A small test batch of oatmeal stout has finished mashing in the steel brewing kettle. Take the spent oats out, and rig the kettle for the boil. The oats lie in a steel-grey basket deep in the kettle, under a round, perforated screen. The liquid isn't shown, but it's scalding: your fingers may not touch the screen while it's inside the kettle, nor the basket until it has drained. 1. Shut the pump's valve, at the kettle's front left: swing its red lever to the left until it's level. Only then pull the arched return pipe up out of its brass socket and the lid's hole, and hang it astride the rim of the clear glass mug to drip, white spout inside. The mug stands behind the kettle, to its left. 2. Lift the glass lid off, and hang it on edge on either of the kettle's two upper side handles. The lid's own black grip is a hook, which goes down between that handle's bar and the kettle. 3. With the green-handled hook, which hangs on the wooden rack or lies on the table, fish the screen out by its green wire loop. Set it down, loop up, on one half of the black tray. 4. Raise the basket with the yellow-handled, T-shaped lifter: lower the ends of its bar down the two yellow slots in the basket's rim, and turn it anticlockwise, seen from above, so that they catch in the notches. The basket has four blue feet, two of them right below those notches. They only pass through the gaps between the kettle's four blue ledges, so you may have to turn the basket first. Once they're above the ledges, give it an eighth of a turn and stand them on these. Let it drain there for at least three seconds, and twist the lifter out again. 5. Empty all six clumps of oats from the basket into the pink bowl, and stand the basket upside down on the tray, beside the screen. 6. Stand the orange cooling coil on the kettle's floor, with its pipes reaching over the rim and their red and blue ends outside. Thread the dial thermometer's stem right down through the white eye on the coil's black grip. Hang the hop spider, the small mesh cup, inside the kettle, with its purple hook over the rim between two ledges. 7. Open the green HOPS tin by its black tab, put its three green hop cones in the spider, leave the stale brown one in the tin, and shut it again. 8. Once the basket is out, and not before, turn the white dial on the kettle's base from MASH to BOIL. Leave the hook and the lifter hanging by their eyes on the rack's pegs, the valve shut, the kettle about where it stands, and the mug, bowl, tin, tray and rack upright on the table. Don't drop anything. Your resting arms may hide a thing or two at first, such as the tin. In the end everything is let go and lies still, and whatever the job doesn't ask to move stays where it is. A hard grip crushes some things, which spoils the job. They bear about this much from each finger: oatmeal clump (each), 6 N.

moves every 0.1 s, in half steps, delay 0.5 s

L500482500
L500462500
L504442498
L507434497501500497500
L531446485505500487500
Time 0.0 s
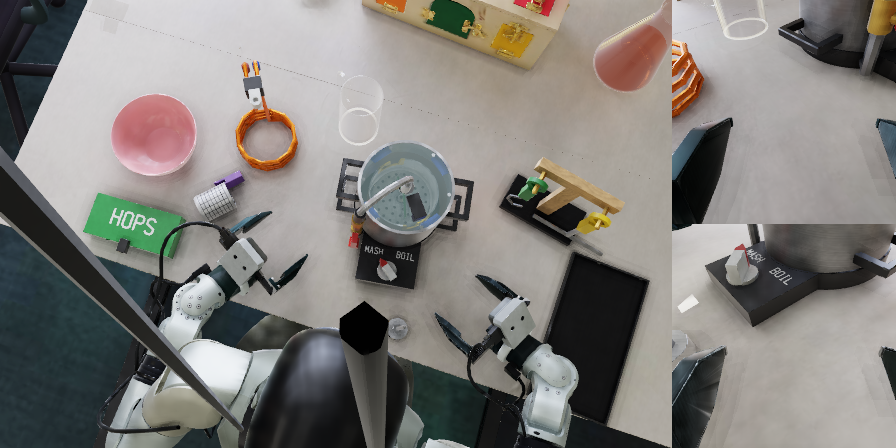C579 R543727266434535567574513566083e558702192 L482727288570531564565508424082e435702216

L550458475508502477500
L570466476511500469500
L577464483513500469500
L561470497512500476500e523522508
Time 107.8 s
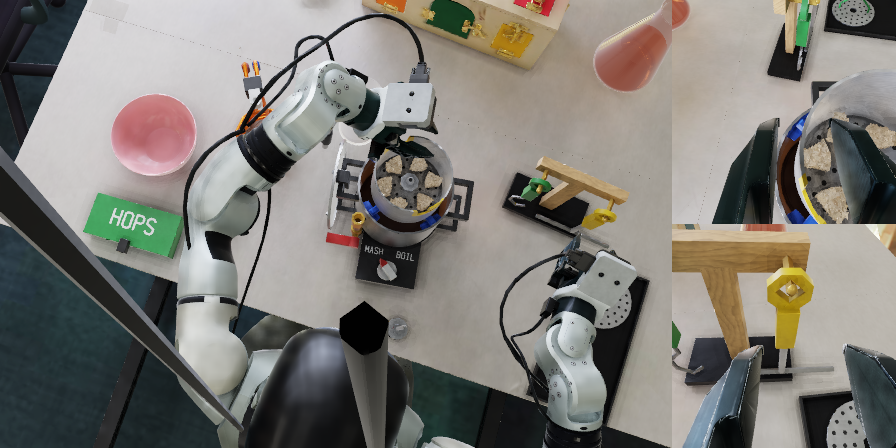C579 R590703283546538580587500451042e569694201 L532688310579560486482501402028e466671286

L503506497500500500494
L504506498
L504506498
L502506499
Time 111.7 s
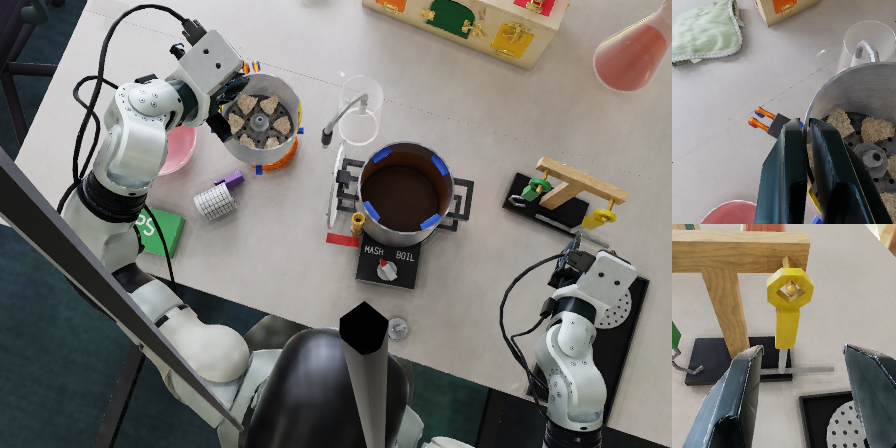C579 R590703283546538580587500451042e569694201 L468678329547567558567515427005e432666272

L367494529525462507495
L366508522522464506495
L365510519523464508495
L374518508521468509495
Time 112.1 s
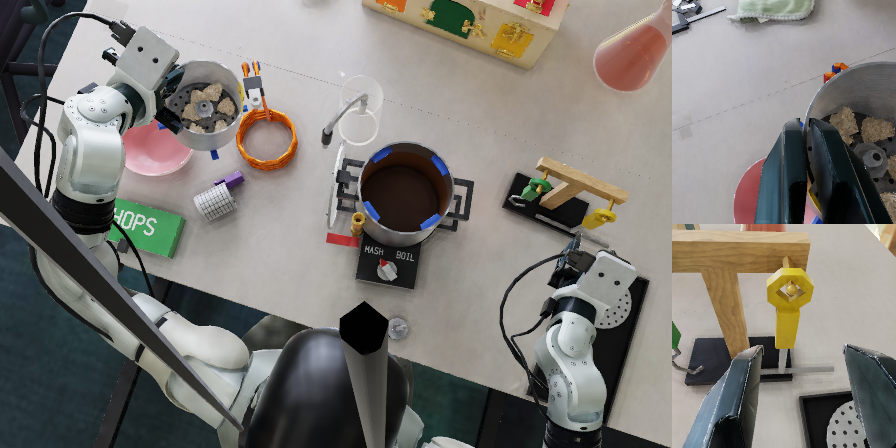C579 R590703283546538580587500451042e569694201 L447681334529565570582520447005e427667266

L382520501519470510495
L403514496517476510495
L421506498515482509495
L449496497510490509495
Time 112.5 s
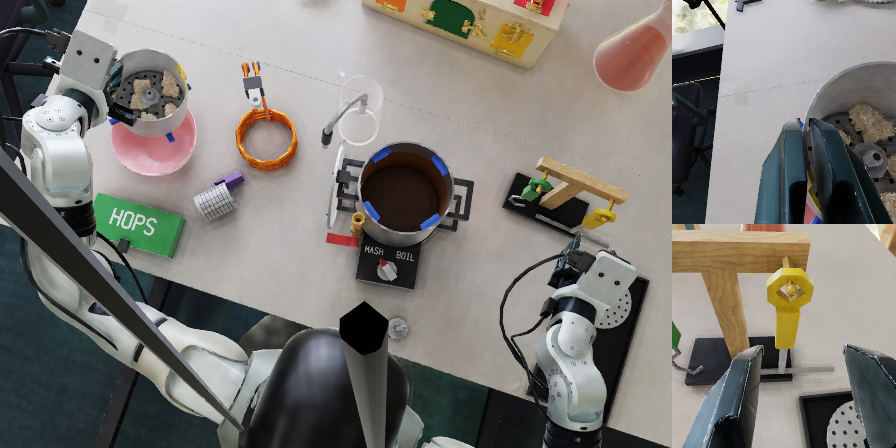C579 R590703283546538580587500451042e569694201 L422686339508558581592526472005e424673262

L465490499507494508495
L485486500505498507495
L492484501503500507495
L496482502502500506495
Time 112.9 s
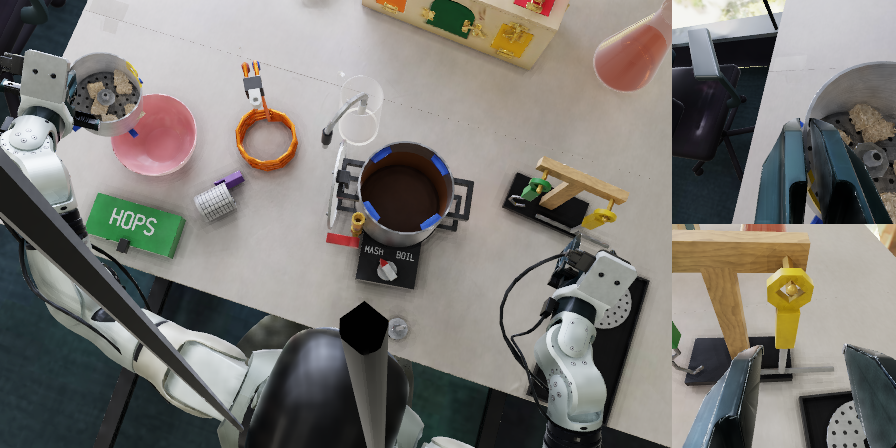C579 R590703283546538580587500451042e569694201 L406693338495552585595529488005e424678260

L496480502502502506495
L498480501502502506495
L498482501502502506495
L498484501502502506495
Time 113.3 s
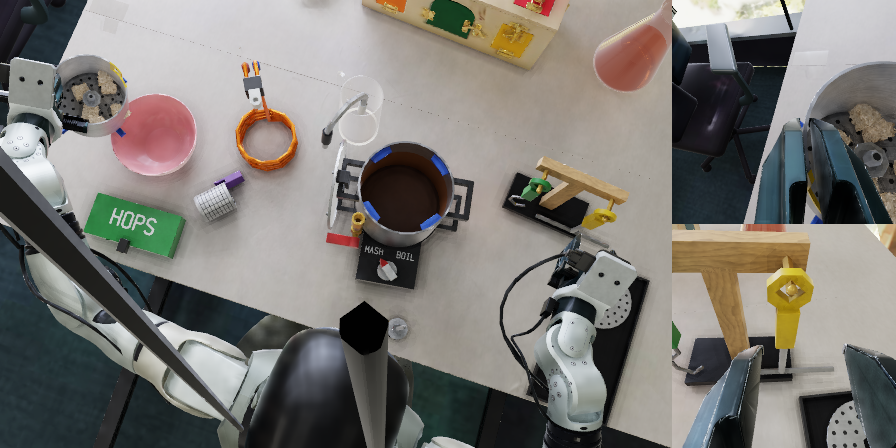C579 R590703283546538580587500451042e569694201 L401695338490550586595530493005e424680259

L499488503
L500492500
hold
hold
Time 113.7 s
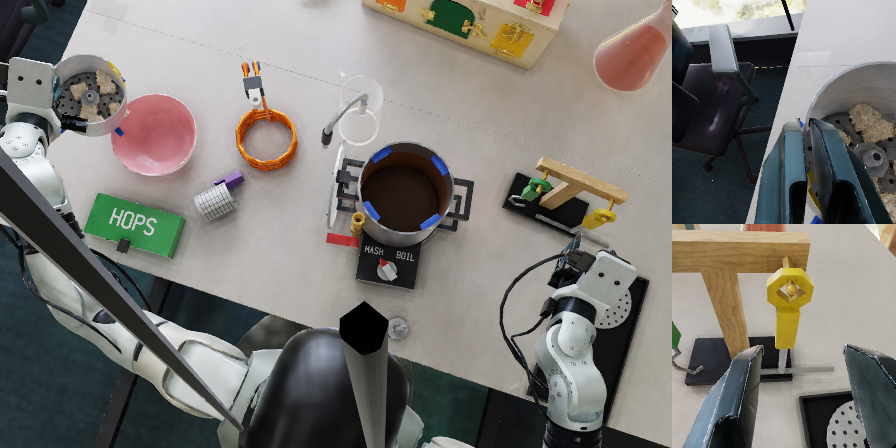C579 R590703283546538580587500451042e569694201 L400694338490550586595531494005e424679259

hold
hold
hold
L506492498504504516495
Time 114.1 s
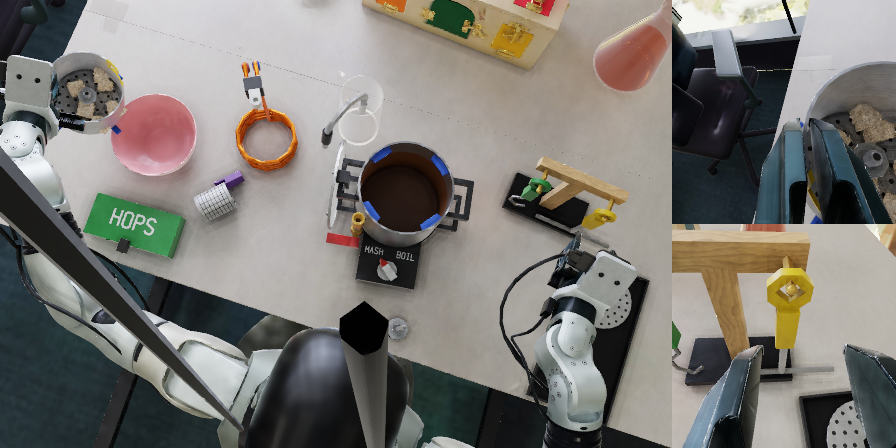C579 R590703283546538580587500451042e569694201 L400692338489549587594533493005e423679259

L514486497508506531495
L520478496513510542495
L523474497515510541495
L520472496516510543495
L520474496516510543495
L522482495517506543495
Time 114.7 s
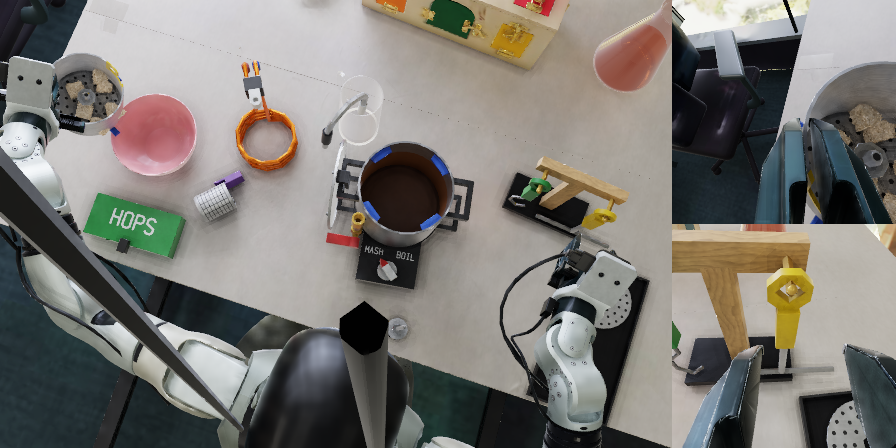C579 R590703283546538580587500451042e569694201 L401692337487547587591541492005e423680257

L523490493518504544495
L525500492518500544495
L526506489519500546495
L528508489519500546495
